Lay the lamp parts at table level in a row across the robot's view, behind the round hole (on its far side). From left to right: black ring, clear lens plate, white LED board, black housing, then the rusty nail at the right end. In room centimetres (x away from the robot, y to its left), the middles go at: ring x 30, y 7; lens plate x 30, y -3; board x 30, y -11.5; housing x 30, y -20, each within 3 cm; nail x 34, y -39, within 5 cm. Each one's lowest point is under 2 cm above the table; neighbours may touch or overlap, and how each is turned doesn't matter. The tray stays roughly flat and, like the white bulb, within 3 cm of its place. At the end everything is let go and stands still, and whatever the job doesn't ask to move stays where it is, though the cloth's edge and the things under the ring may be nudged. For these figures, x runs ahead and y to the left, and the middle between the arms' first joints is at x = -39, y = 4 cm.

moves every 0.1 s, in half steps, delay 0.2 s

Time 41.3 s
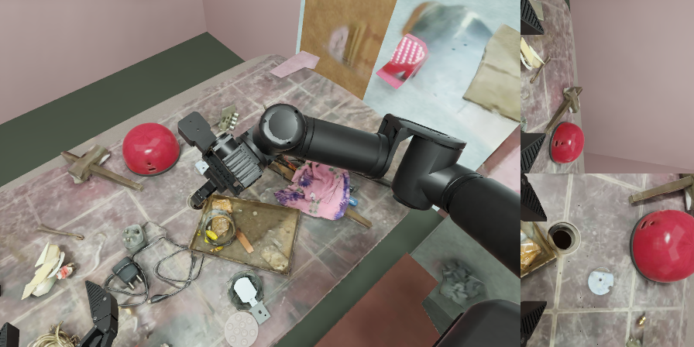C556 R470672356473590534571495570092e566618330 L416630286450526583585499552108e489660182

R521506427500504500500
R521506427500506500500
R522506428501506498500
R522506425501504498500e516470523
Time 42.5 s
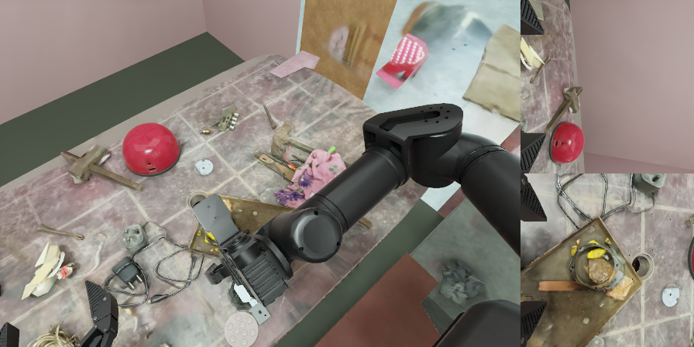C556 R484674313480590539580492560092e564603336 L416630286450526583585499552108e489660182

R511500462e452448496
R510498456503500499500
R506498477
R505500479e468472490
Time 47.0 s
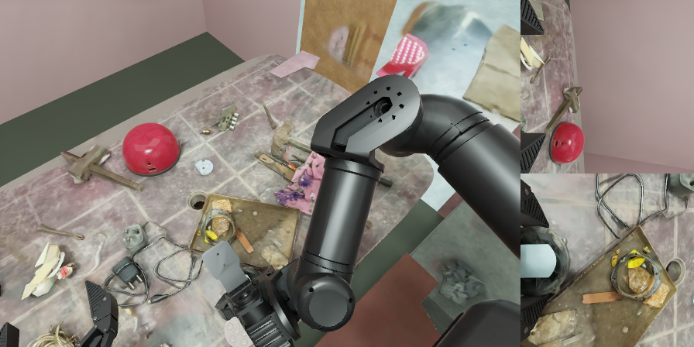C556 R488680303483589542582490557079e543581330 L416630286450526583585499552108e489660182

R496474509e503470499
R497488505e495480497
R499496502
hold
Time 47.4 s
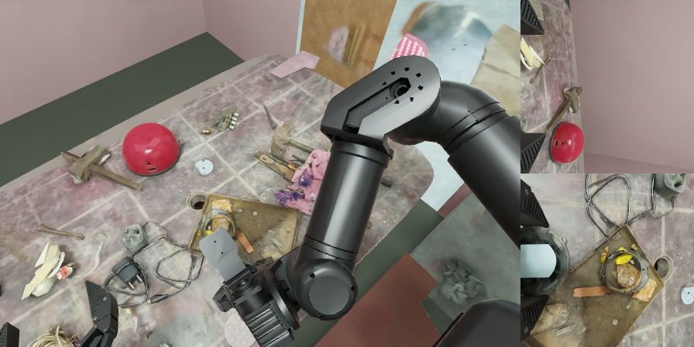C556 R487676305482589542582490556079e545577330 L416630286450526583585499552108e489660182

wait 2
R495494521
R494488542502498501490
R491486566
R490490575
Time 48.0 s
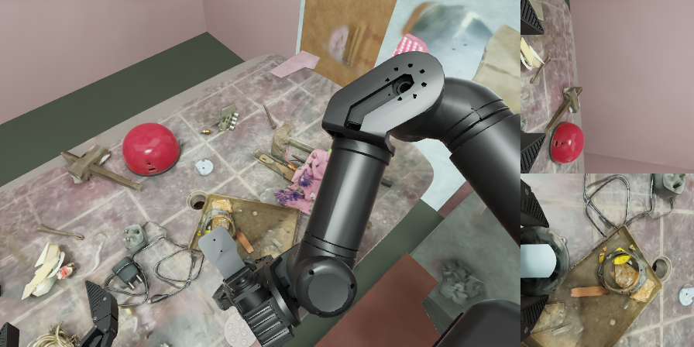C556 R486675310482589542581490558079e547575332 L416630286450526583585499552108e489660182

R495492554
R495494554502500501490
R492498562
R495496554
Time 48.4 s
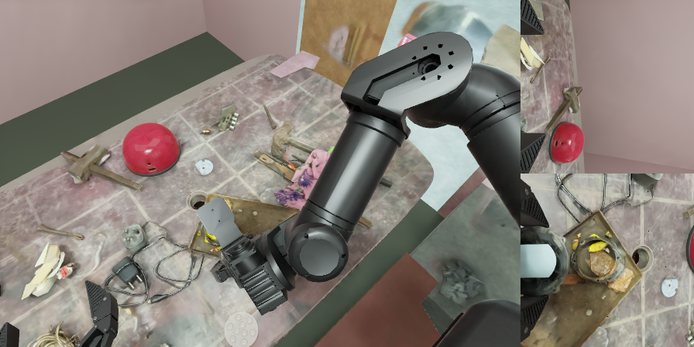C556 R484674321481589542580490559079e553571334 L416630286450526583585499552108e489660182

R496496553
R492500562502498501490
R495498554
R496496553
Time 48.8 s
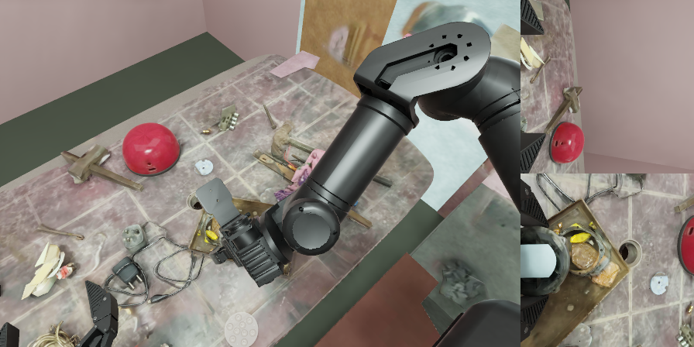C556 R483673331480588542580490559079e558570336 L416630286450526583585499552108e489660182

R493498563
R496496555
R496498553503500499490
R492500562
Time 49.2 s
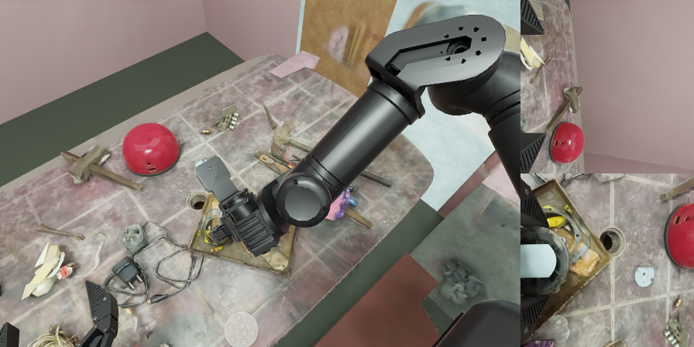C556 R482673341480588542580490559079e561569337 L416630286450526583585499552108e489660182

R495496554e519508508
R495496554502500501490e519512508
R493500560
R497498551
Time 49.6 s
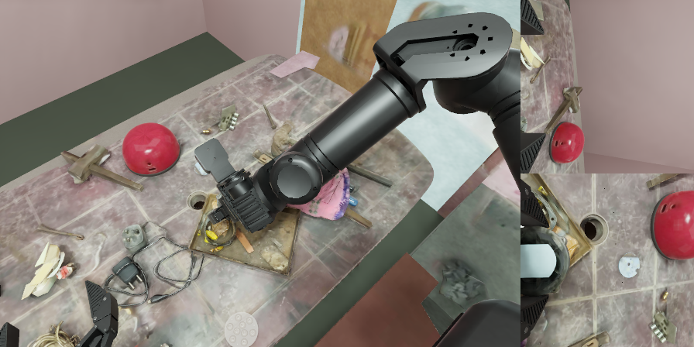C556 R480673350479588543579489561079e562569337 L416630286450526583585499552108e489660182

R496498553
R493500563502498501490
R496498553
R497498551
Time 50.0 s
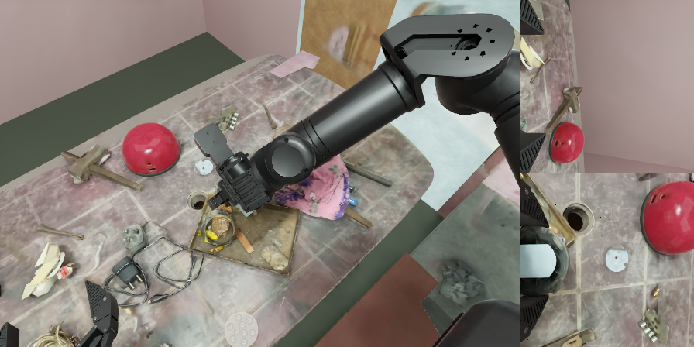C556 R478673362478588543579490561079e563569338 L416630286450526583585499552108e489660182

R492498562500498500490
R496498553
R496498553e499516502
R491500559503498499490e494518501
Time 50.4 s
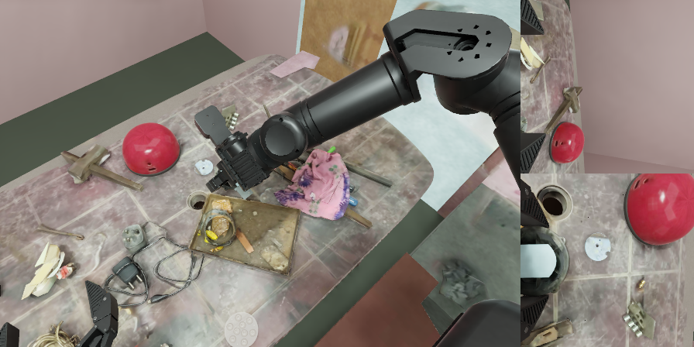C556 R477673371478587543578490561079e563570338 L416630286450526583585499552108e489660182

R494498549
R495500547
R491502559500498500490
R497500551
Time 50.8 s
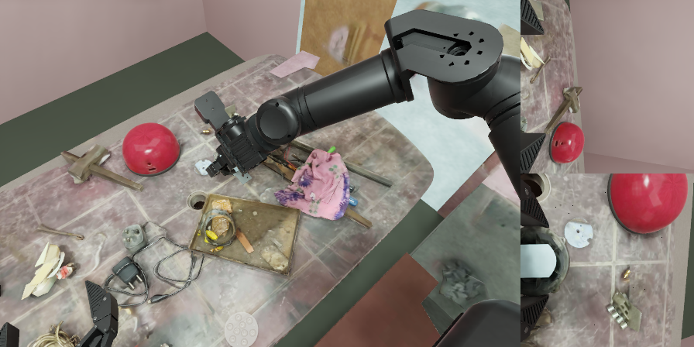C556 R475673380477587543577489562079e561572337 L416630286450526583585499552108e489660182

R497500551
R491502559500496500490
R497498551
R501508549
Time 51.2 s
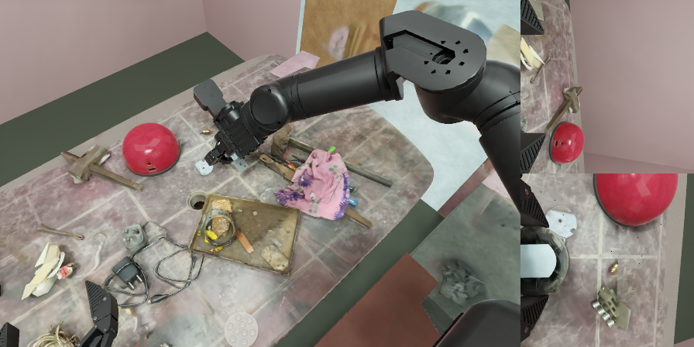C556 R473672392476587543576490564079e557574336 L416630286450526583585499552108e489660182

R494516549
R497514547e477534491
R500522532e483536493
R498530518
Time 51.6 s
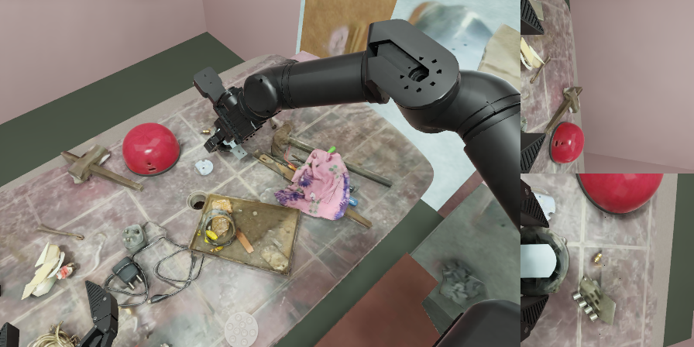C556 R473674402476587544576488564079e552578334 L416630286450526583585499552108e489660182

R498530513
R500518510
R504516505
R502516504
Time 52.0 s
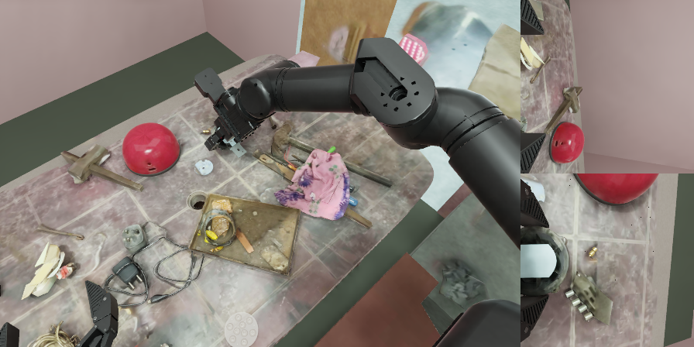C556 R472678404476587544576489564079e548583333 L416630286450526583585499552108e489660182

R502518504
R502516504
R502516504
R501516503
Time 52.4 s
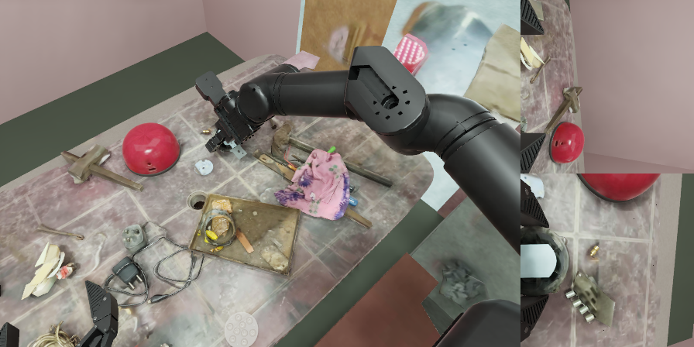C556 R472681405476587543576489564079e547586332 L416630286450526583585499552108e489660182

R501512503
R502508504
R503502502e508506503
Re508504506
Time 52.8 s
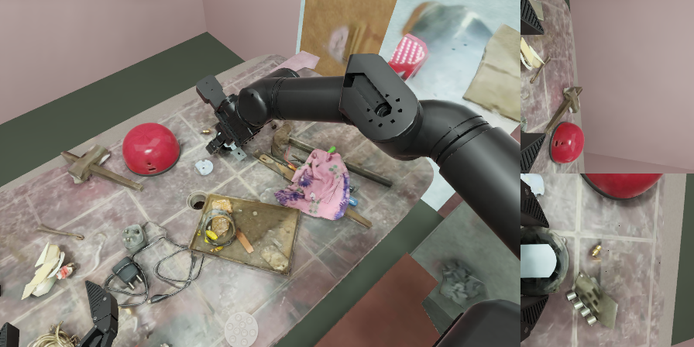C556 R472683405476587544576489564079e546588331 L416630286450526583585499552108e489660182

hold
R503502502
hold
hold
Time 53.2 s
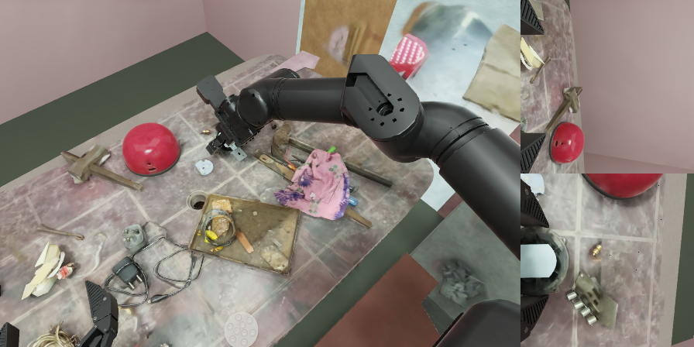C556 R472684405476587544576489564079e546588331 L416630286450526583585499552108e489660182

hold
hold
hold
hold
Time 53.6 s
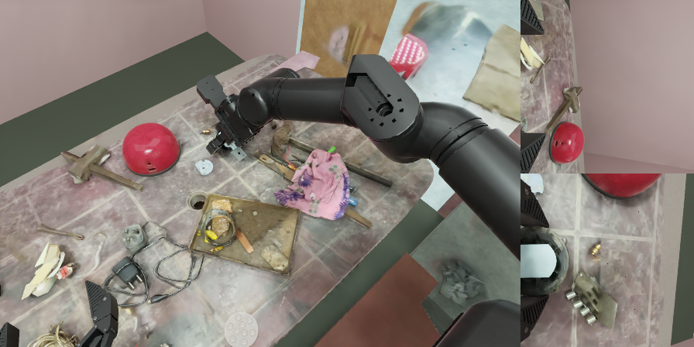C556 R472684405476587544576489564079e546588331 L416630286450526583585499552108e489660182

R500500500502498501514
R500500500502498501513
R502498501500500500512
R501498503500500500505
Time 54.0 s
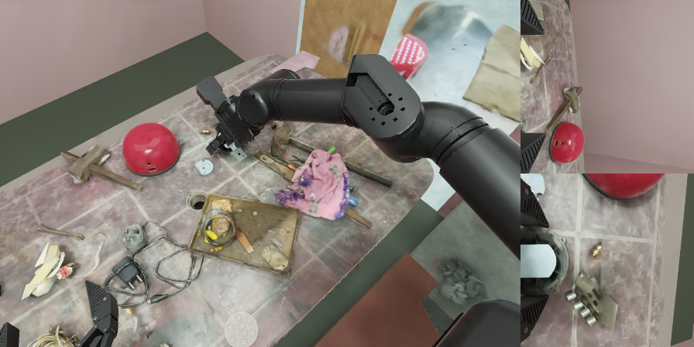C556 R472684405476587544576489564086e547588331 L416630286450526583585499552108e489660182

hold
R498502496
hold
hold
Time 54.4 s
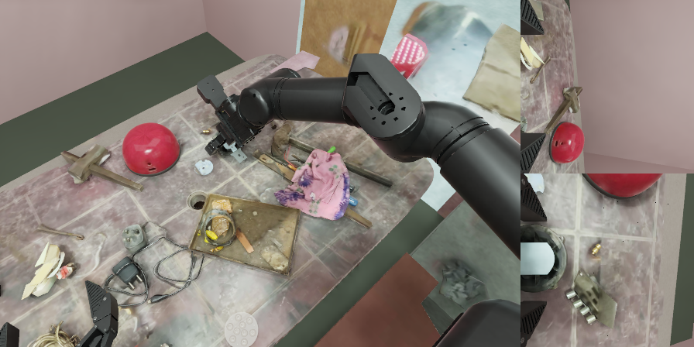C556 R472684405476587544576489564092e547588332 L416630286450526583585499552108e489660182

R504482498
R507464493
R522440489
R536430483
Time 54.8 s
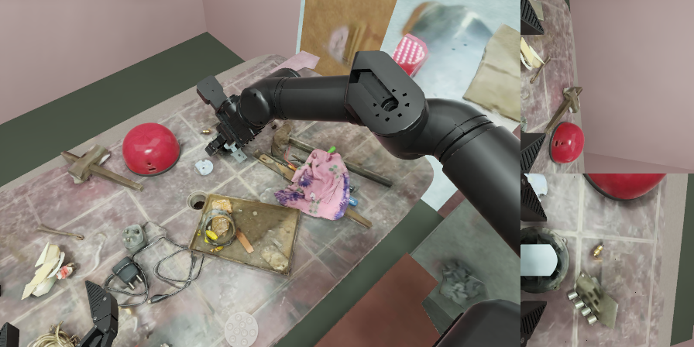C556 R473681404476587544576488564092e551585333 L416630286450526583585499552108e489660182

R547424481
R550424480
R552424480e590466520
R552426480e588476513
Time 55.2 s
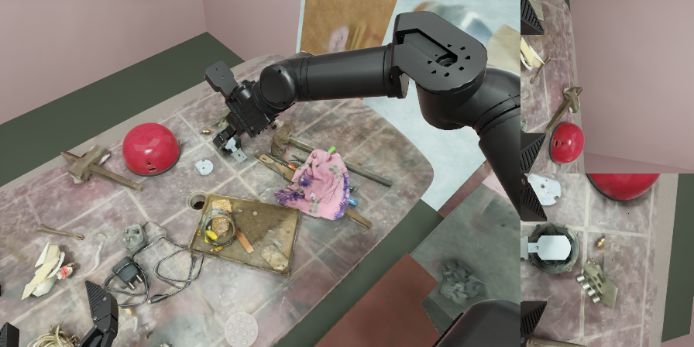C556 R484666400476587544576488564092e567574339 L416630286450526583585499552108e489660182

R551428479
R551426479
R532454488
R508482496
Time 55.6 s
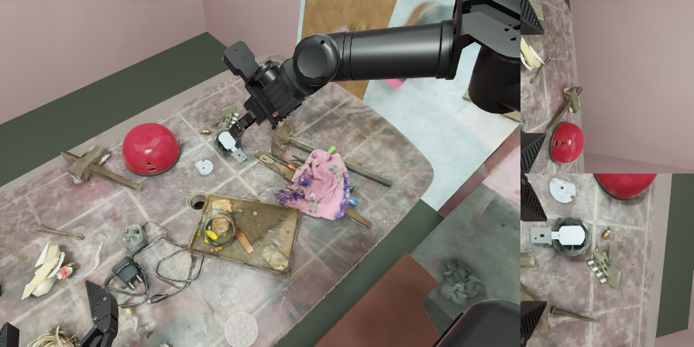C556 R494653397476587544576489564092e579569341 L416630286450526583585499552108e489660182

hold
hold
hold
L517512500492502497475
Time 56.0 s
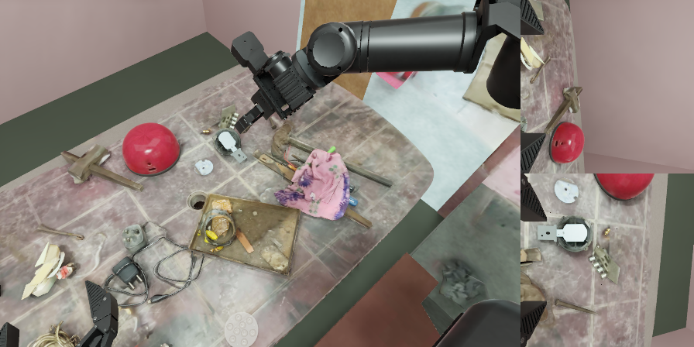C556 R494651396475586544576489564092e583568341 L416630286450526583585499552108e489660182

L534526499486504495475
L550528500482508495478
L557536498478508493490
L559534499478508493500e472498513
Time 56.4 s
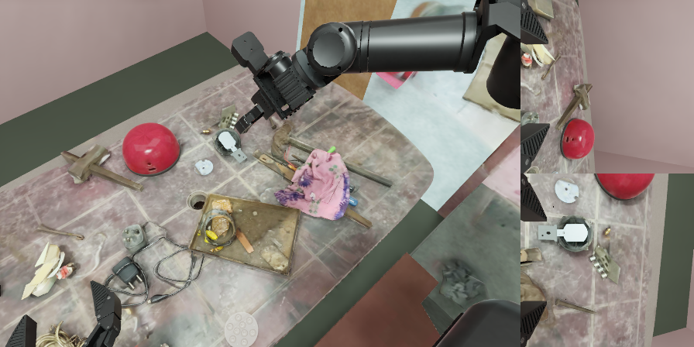C556 R495651396476587544576489564092e583568341 L422636286453536581587500550084e487660182

L562536501478508493500e467494485
L554536495478506493500
L549546488472504491500
L561552485469506489500e392466485
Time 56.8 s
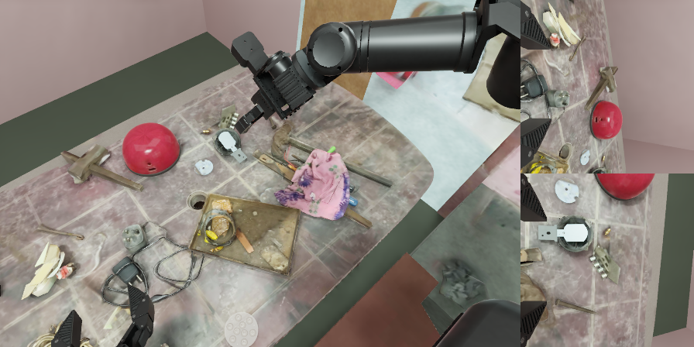C556 R495651396475587544576489564092e583568340 L434643287460548578590502544083e480658182

L571556481465508488500e387458481
L578562478461510486500e383450476
L579568476458510484500e385444477
L575572478460510485500e400444488
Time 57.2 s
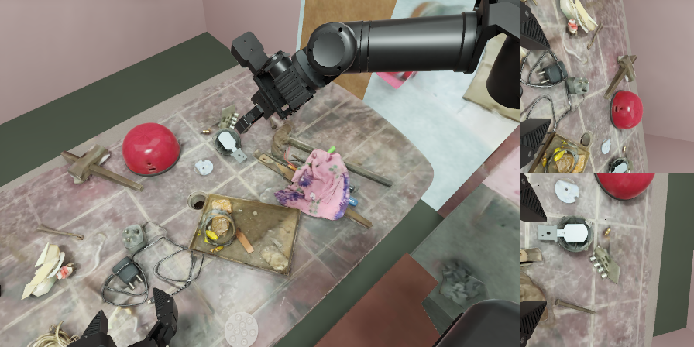C556 R495651396475587544576489564092e583568340 L444649287466559573591503540083e467654179

L567566487466510489500
L564552495474510492500
L560546497476508493500e433452520
L560544497476508493500e416434520
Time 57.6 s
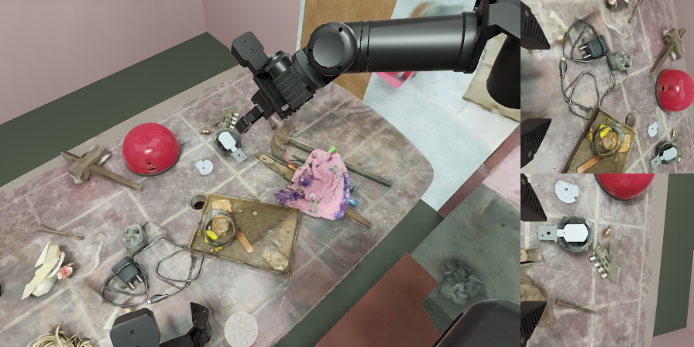C556 R495651396475587544576489564092e583568341 L458662283476578558594503534083e450645178

L559546494476510493500
L561546495474510492500
L557544495476508493500e449448555
L547540495479508495500
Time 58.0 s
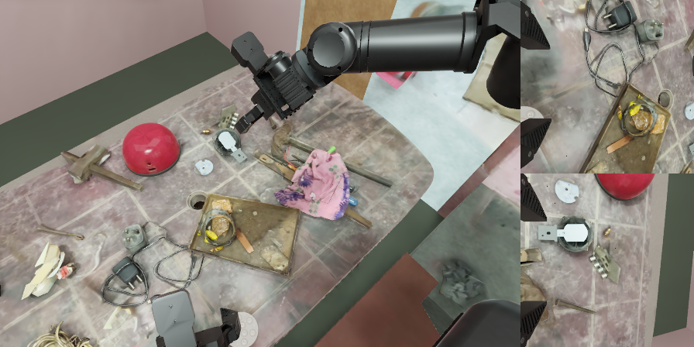C556 R495651396475587544576489564092e583568341 L472671282485588544596502528083e439636184

L544536496482508495500
L536528500485506494500e485478543
L517514500491502499500e482474526
L513510499494502498500
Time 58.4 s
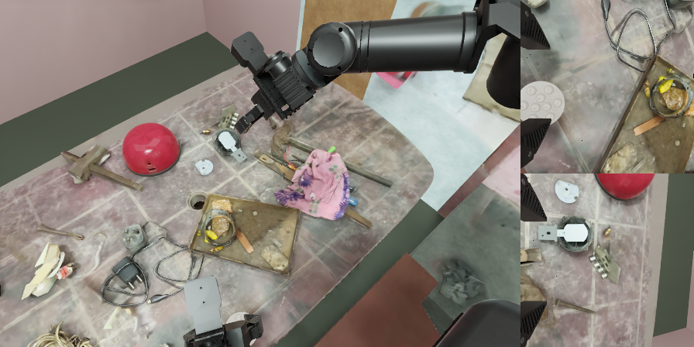C556 R495651396475587544576489564092e583568341 L481678282491594533597501524083e434630193

L518512498492504497500
L519514501492502497500
L514512500e487476523
L513510499496502499500e481466521
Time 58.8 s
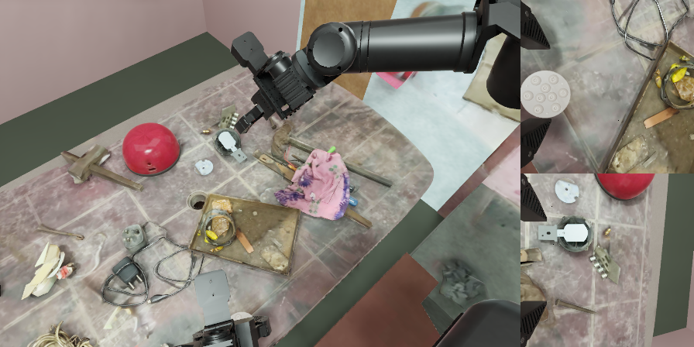C556 R495651396475587544576489564092e583568341 L484680281493596528598501522083e432627198

L507508497494504501500
L510508500
L512508501497502498500
L507506500e485470519
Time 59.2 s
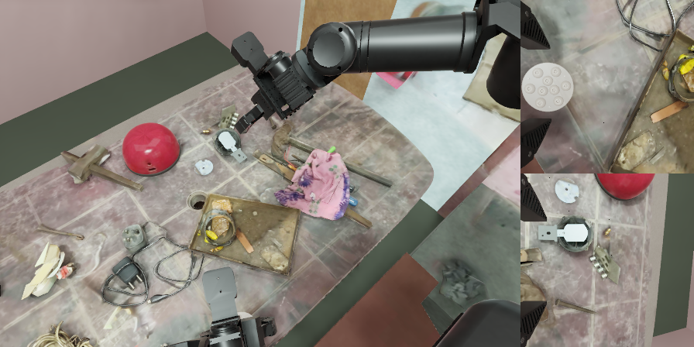C556 R495651396475587544576489564092e583568341 L486682281494597525598500521083e430624201

L503502499e484468516
L493498500
hold
hold
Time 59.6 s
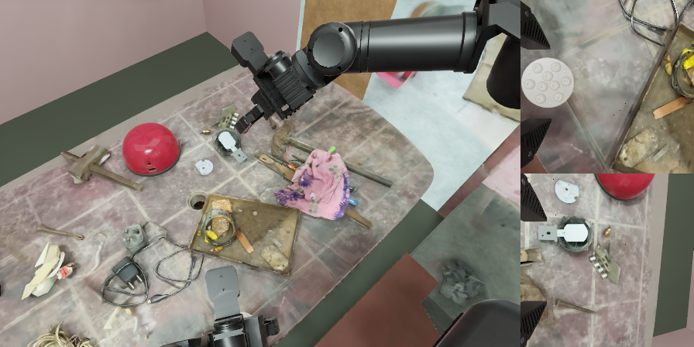C556 R495651396475587544576489564092e583568341 L487683281495597524598500520083e429621203

hold
L500506500
L499512502497500501500
L498516503e494484513
L501516503e491478513
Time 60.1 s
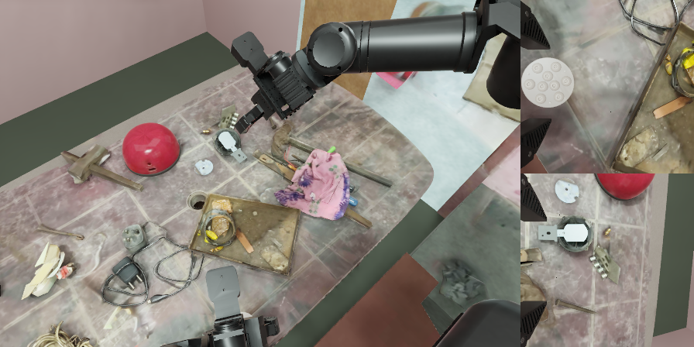C556 R495651396475587544576489564092e583568341 L487684281495597524598500520083e429620204

L496512502
L496512502
L498514503
L499514502e494484508
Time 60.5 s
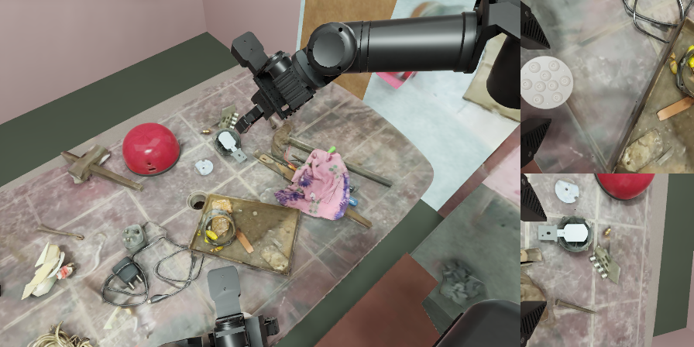C556 R495651396475587544576489564092e583568341 L487686282495597523598500520083e428618205

L503516499e493482510
L496512502
L499512502
L501510503
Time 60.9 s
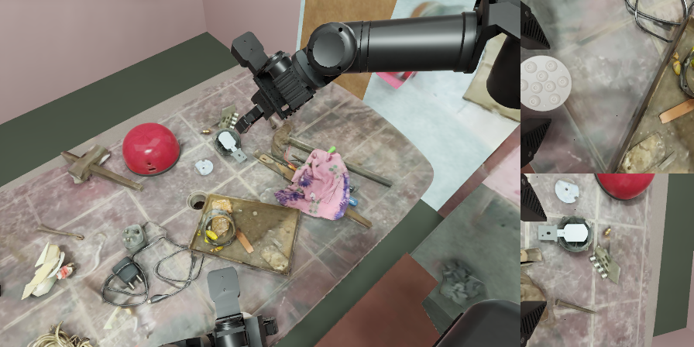C556 R495651396475587544576489564092e583568341 L487689282495597523598500520083e427617206

L503510499
L504510498e496488507
L503510499e494484508
L498510499
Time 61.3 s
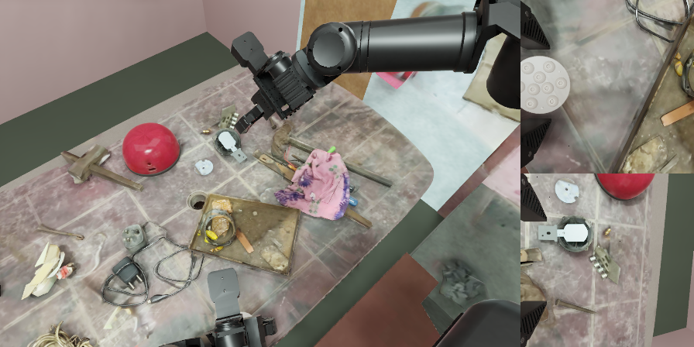C556 R495651396475587544576489564092e583568341 L487691282495597524598500521083e427616206

L500500500
hold
hold
hold
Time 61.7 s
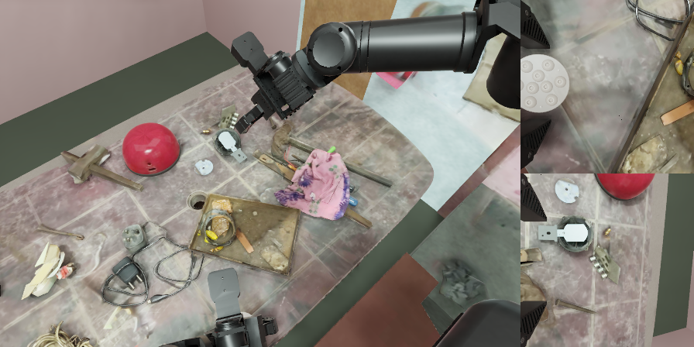C556 R495651396476587544576489564092e583568341 L487691282495597523598500520083e427614207

hold
L499502502501500498463
L500502500501500498463
L499504497500500500469
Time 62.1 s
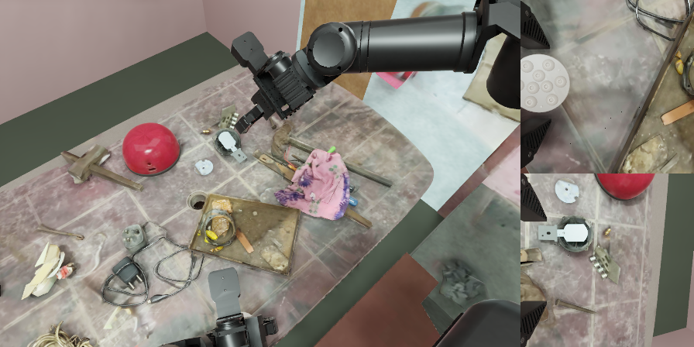C556 R495651396476587544576489564092e583568341 L487690283495597524598500520078e427614207

L498508492497500501480
L500508490497500501481
L500500500500500500483
L500500500500500500483
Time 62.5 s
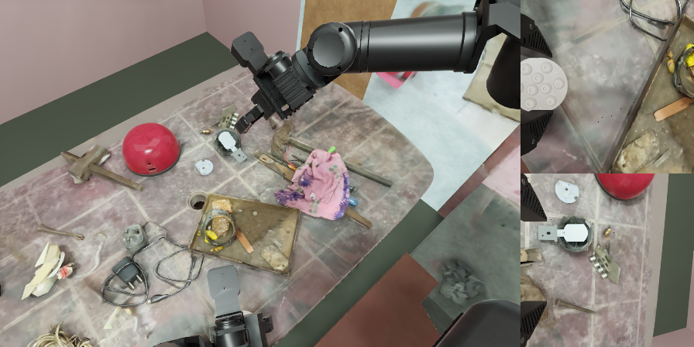C556 R495651396476587544576489564092e583568341 L487688284495597525598499520064e426614207

L500500500500500500483
hold
L500500500500500500514
L500498500500500500514
L502500497496500499512
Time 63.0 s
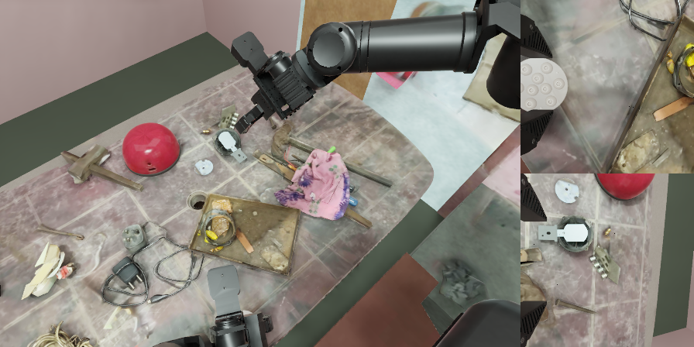C556 R495651396476587544576489564092e583568341 L487688284495597525598499520065e426613208

L503500495491500499505
L501502498491498499500e499480523
L500504500493498500500e499478523
hold
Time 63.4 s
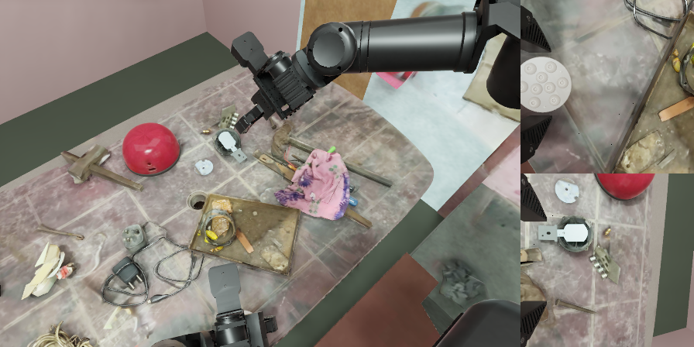C556 R495651396476587544576489564092e583568341 L488689283496598520598500521077e426612210

hold
hold
hold
L502502501
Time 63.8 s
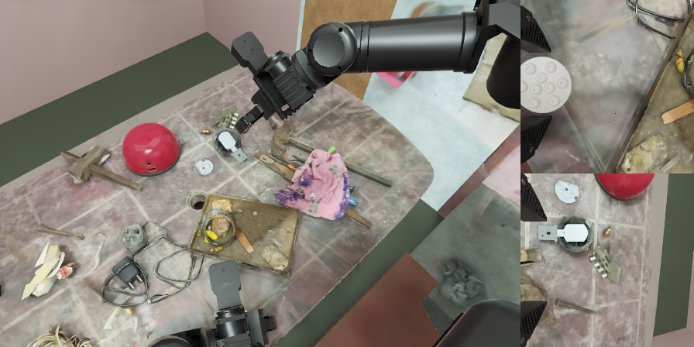C556 R495651396476587544576489564092e583568341 L488689283496598519598500521077e426611212

L503504502
L503506502
L503506499
L502508497e497486508
L502508497e497482508
L498504499
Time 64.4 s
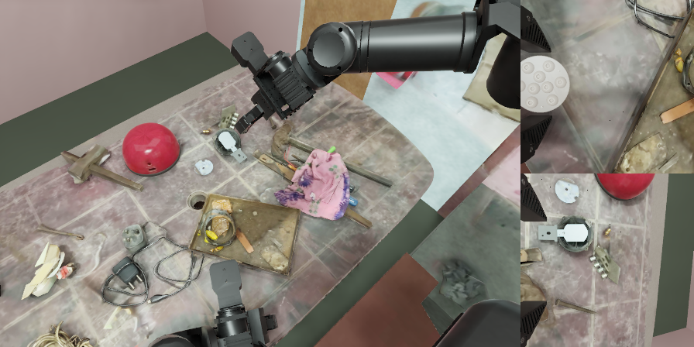C556 R495651396476587544576489564092e583568341 L488690283496598519598500521077e426610212

L501506498
L500500500
hold
hold
